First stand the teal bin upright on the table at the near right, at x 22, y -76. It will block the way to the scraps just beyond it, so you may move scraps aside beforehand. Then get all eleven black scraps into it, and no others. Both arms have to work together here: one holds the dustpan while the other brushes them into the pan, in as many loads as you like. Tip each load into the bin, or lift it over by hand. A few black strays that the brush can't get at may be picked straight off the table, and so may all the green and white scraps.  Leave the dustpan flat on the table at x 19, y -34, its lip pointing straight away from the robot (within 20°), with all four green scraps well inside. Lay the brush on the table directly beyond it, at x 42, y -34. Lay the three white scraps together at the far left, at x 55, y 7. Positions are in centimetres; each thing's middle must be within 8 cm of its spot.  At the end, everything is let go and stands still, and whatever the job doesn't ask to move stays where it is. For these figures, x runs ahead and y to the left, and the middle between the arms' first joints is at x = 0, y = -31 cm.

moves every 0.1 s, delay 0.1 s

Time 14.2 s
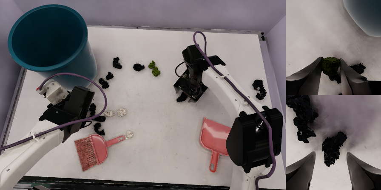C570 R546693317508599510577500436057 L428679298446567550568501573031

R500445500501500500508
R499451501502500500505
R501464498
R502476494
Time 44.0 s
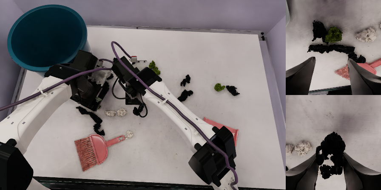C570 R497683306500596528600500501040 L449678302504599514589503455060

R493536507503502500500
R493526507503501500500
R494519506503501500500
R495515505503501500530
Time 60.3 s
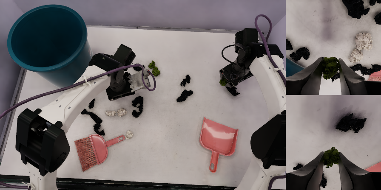C570 R587680328527595515546501411025 L476682315513599508532504405027

R500503498 L556489518507480486500
R500503498 L556489519507481486500
R500503499 L556488519507481486500
R500502499 L556488520507481486500
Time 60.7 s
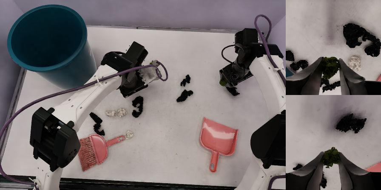C570 R587680328527595515546501411025 L490681319520597516547505412027

R500502499 L556488519507480486500
L556487520507480486500
L553489519507481487500
L550491519508482487500
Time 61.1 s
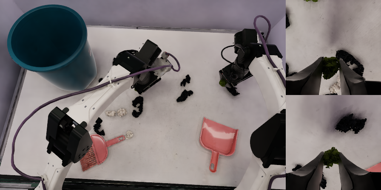C570 R587681328527595514546500411025 L504681323526594524561503421027

L541499516507484489500
L534505514506486491500
L527510513506490492500
L521514512506493493500
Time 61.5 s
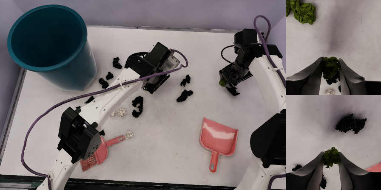C570 R587681328527595514546500411025 L512686325528592528570500429027

L517512510506495494500
L515512508506497495500
L515502508506498496500
L515495509506498496500
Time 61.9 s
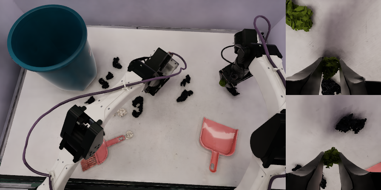C570 R587681328527595514546500411025 L512692326529591529572499431027

L514492507505498496530
L513493505505499497530
L513493505504499497523
L513493504504499497500
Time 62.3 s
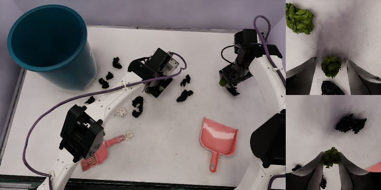C570 R587681328527595514546500411025 L513692326529591531573500431057

L511494503504499497500
L509493504503499497500
L505494504502499498500
L499483501
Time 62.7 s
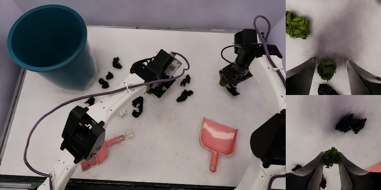C570 R587681328527595514546500411025 L516692326531589533573500432057

L497471500
L495460497500500500508
L492453493499500501508
L490464492498500501506
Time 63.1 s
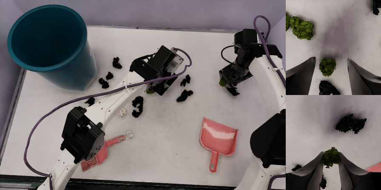C570 R587681328527595514546500411024 L517684328533588535573500432064

L490476491498500502500
L490488490497500503500
L491490492498500502500
L493488494
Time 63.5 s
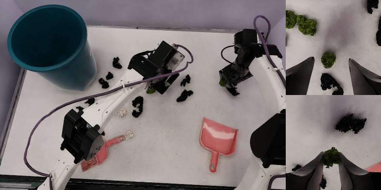C570 R587681328527595514546500411025 L516681327532589534573500432064

L494488496
L494488496
L495488497
L496488498
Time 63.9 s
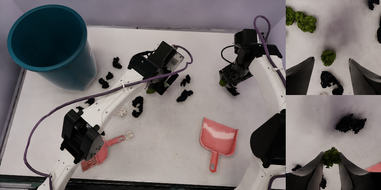C570 R587681328527595514546500411025 L515680326531589533573500432064

L498491500
L499497501
L499504500
L499506500
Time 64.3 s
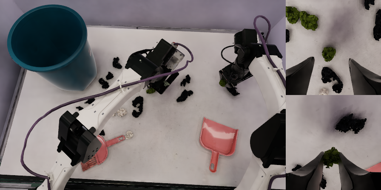C570 R587681328527595514546500411025 L515676326532588534573500432064

L500506500
L501504501
L501504500
L501503501
L501503501
L501503501
L501503501
R489499498499493501500 L492491499501496500495
R479499496499487501500 L483479497502492500495
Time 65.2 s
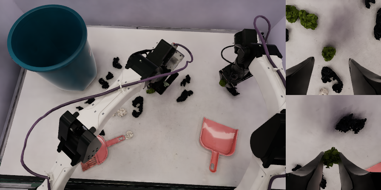C570 R587681328527595514546500411024 L515677325531589534573500432064

R476498495499484501500 L479473495502490499500
R464496495500479502500 L474460496506485497500
R457490499503475503500 L469452499509482495500
R453486501505472504500 L464452500510479495500
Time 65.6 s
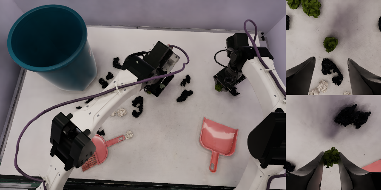C570 R581685323526596511560493421025 L508673321526590535579501438060

R451484503506471505500 L464455503510478495500
R451484503506470505500 L465459503510477496500
R451486503505470505500 L464465501509477496500
R452488501504470505500 L463467499508477497500
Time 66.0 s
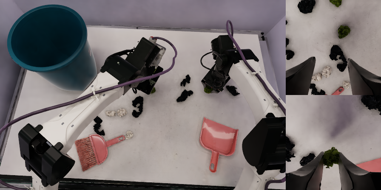C570 R568684322520597517580494440025 L497662320521586546589503454060

R451488501504470505500 L462466498508477497500
R451488500505470505500 L461463499509477497500
R451487499505470505500 L459465497508477497500
R450487499506470506500 L458466495508477497500
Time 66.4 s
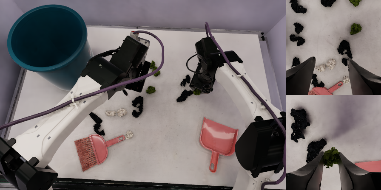C570 R555684320513597519594494465025 L487653319514583555596503471060

R450486500506469506500 L457468493507476498500
R450486500506469506500 L457470491506476499500
R449486500506469506500 L457471491505477499500
R448486500506470506500 L455473490505477499500
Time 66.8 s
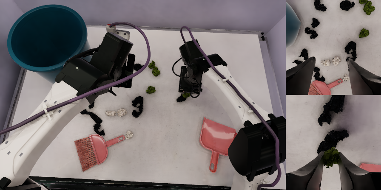C570 R543684317506597522600495493025 L477643318505578562600501490060

R448486501506470506500 L454474489504476500500
R447486502507470507500 L453474488504476500500
R446485504507469507500 L455473488504476500500
R446488505507470507500 L455471488505477499500
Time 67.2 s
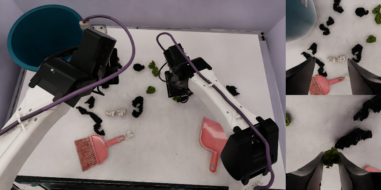C570 R531683314499597522598496521024 L465636316493576564600500510060

R446491505507471507500 L455467489506477499500
R453503504505475507500 L455463489508477499500
R459514504504478506500 L455462489508477499500
R469524506503485505500 L455464489507477500500
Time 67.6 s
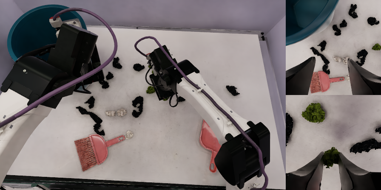C570 R520681313491596525589497545025 L454628314483574565596498528060

R476530508502489505500 L455466488507477500500
R482531506502493505500 L454472491506477500500
R484531505501495505500 L453478492505478501500
R485523505501497505500 L451485496505480502500
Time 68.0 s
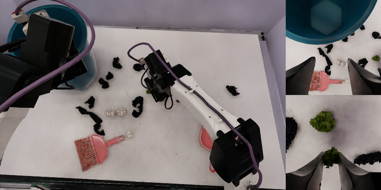C570 R518689314489596525586496551024 L442620313471571564589494546060

R484514506501498505500 L450491500505482502500
R484509506501498505530 L449496504505483503500
R485507504501498505530 L449501507505484503500
R486507504501498505523 L451503512506485504500
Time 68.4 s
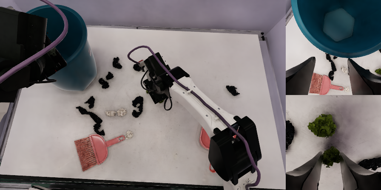C570 R518690315489596526586496551053 L428619314461569560580494560060

R486507503501498505500 L452504514506486504500
R488496501500498504500 L455502515507488504500
R492487499500498503500 L459500514507489505500
R496479498 L465500512506491505500
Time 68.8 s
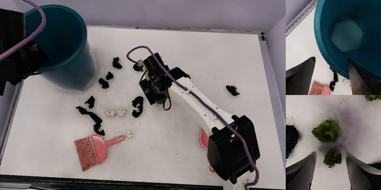C570 R515692315486596526585499552054 L415622317453567557572492569060

R498478500 L477498509504494504500
R499473500501500501511 L486497506503496504500
R499470500501500501511 L491498504502497503500
R499468500501500501508 L493498504501498503500
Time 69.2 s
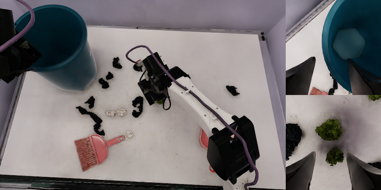C570 R515690315486596525585499553064 L411622319450565557569491571060

R499468500 L493499503501498503500
R500469499 L493499503501498503500
R500471498 L494499503501498503500
R500470498 L495500502
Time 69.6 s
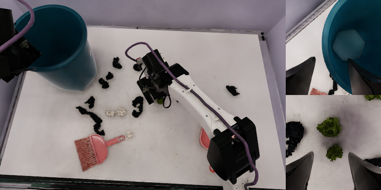C570 R515687315486596524585499553064 L410621320449564557569491572060

R500468499 L497502501
R499469500503500502500 L498503500
R499472500503500502500 L499504500
R499473501503500502500 L500504500
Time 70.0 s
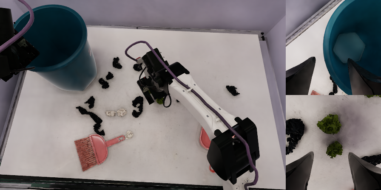C570 R515686314487596523585499553064 L409621320447563557568492573060

R498473501503500503500 L501502500
R498473502504500503500
R498474502504500503500
R498475502504500503500
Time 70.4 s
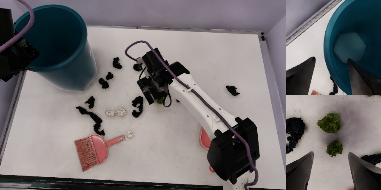C570 R515685314486596523585499553064 L409621320447563557568492573060

R498478502503500502500
R499486502
R500497500
R502507497
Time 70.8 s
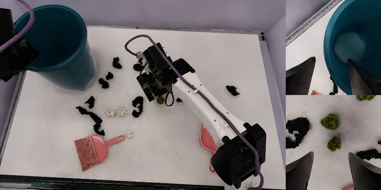C570 R514677316484595528585499553064 L409621320447563557568492573060

R502509497
R501508498
R501508498
R501508498
R501508498
R501508498
R501508498
R501507498
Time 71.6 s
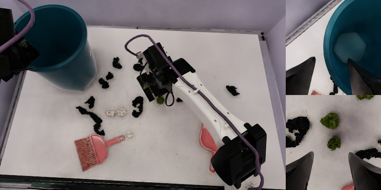C570 R515677315484595527585499553064 L409622320447563557568492573060

R501506499
R500505500
R500504501
R500504501
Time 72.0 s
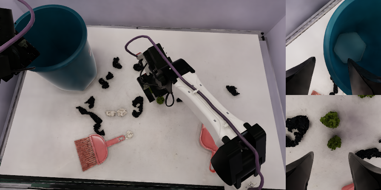C570 R515678315484595526585499553064 L409622320447563557568492573060

R500504501
R500502501
hold
hold
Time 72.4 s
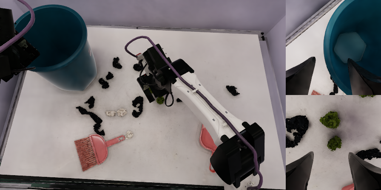C570 R515679314485596525585499553064 L409622320447563557568492573060

hold
R505499504
R521500512501501501500
R545501522501501502500
R574501531501502503500
R602496540503503504500
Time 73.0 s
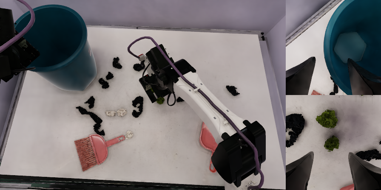C570 R523683316484596522585502552064 L409622320447563557568492573060

R618489540507503505500
R623482531511500506500
R620476520514498507500
R614473512517496506500
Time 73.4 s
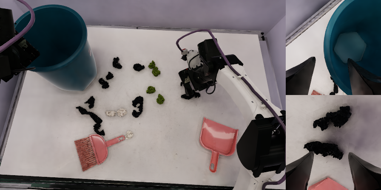C570 R564687323484596522590505543064 L409622320447563557568492573060

R604474505518495505500
R589477498517495503500
R568479496515494502500
R543479498513494501500
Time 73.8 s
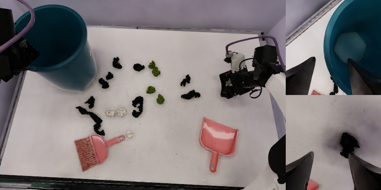C570 R597687319482593532592504540064 L409622320447563557568492573060

R519478503511494500500
R503477506510494500500
R499477506509496500500
R499477506508497501500
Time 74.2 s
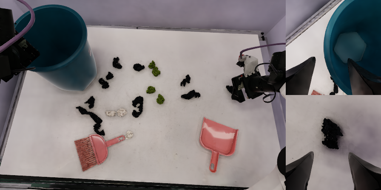C570 R602687318481592534590503543064 L409622320447563557568492573060

R499478505507498501500
R500478505507498501500
R501480504506499500500
R501486503504499500500
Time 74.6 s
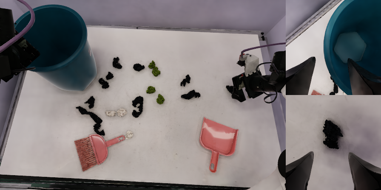C570 R601682319480590538589501545064 L409622320447563557568492573060

R500495501
R500503500
R500505500
R501505500
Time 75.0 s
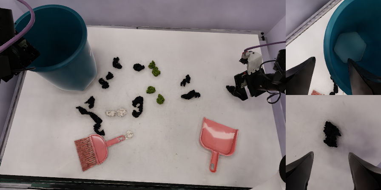C570 R601680320479589540589500546064 L409622320447563557568492573060

R501505500
R501504500
R501504500
R500504500
R501504500
R501504500
R500503500
hold
R501498501
R501498500
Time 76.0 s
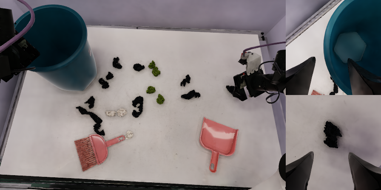C570 R601681320479589539589500546064 L409622320447563557568492573060

hold
hold
hold
R498508503500494500500
R497517507499487500500
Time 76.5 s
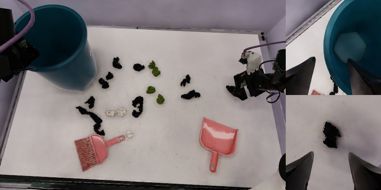C570 R601681320479589540588500547064 L409622320447563557568492573060

R495524510499485500500
R493527511499485500500
R491524507500489501500
R491518509502492501500
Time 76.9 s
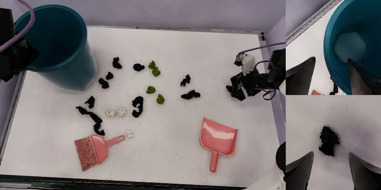C570 R602689322475591534583502556064 L409622320447563557568492573060

R490512511503495501500
R489511513504496501500
R490508511503497501495
R491505510503497501495
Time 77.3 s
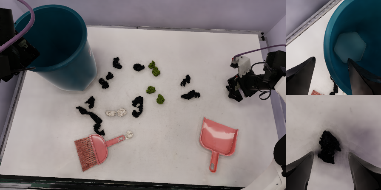C570 R601693323474591533581502558064 L409622320447563557568492573060

R493502508503498501492
R493501507503498501492
R493501507503498501492
R493501506503498501492
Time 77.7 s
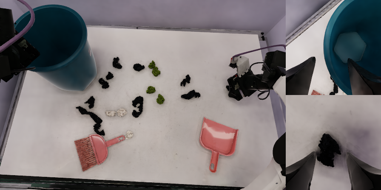C570 R601693324474590534581501558053 L409622320447563557568492573060

R493501505502498501492
R495502503501498501492
R498502500500499501492
R500502499500500500492
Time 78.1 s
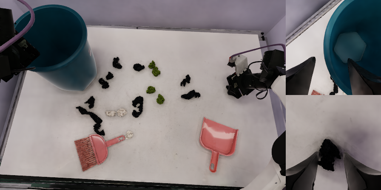C570 R599693326473589536580500560042 L409622320447563557568492573060

R501501499500500500492
R501501498499500500492
R501501497499500500492
R501501497499500500492
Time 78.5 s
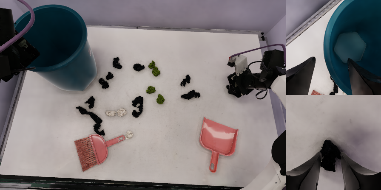C570 R599693326473589536580500560033 L409622320447563557568492573060

R501501497499500500492
R500501497499500500492
R501501497499501500495
R501501497499501500495
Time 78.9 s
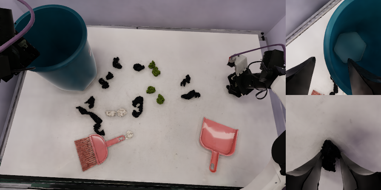C570 R599693326473589536580500560031 L409622320447563557568492573060

R500485497499501500506
R500470497
R500454497
R501440500
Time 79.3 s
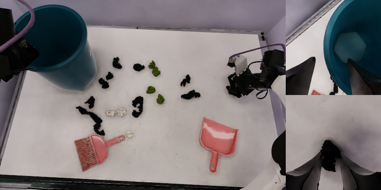C570 R599691325472590533580503560031 L409622320447563557568492573060

R502446502
R501458500
R500470497
R500476498
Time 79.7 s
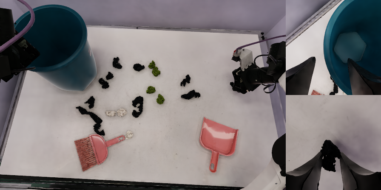C570 R599684325472590532580503560031 L409622320447563557568492573060

R501476501504501499500
R502477504505501499500
R502480505505500499500
R502489504503500499500
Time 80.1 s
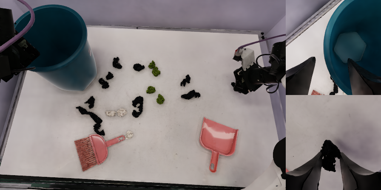C570 R599678325473590535580501560031 L409622320447563557568492573060

hold
R500506499
R500507498
R500507499
R500507499
R500507499
R500506499
R500506499
R500506499
R500506499
R486506499499502501500
R472505499500503501500
R459505499500504501500
